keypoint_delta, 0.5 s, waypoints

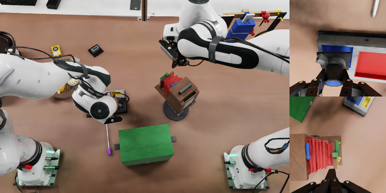R 149 807 536, -8 99 -7, -62 0 79, 0. L -154 1006 439, 3 87 49, -98 11 -14, 35. Camera 1105, 1 91 42, 100 -1 0

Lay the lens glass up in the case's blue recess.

R500500500497500504503500497 L501497500537495506469502497
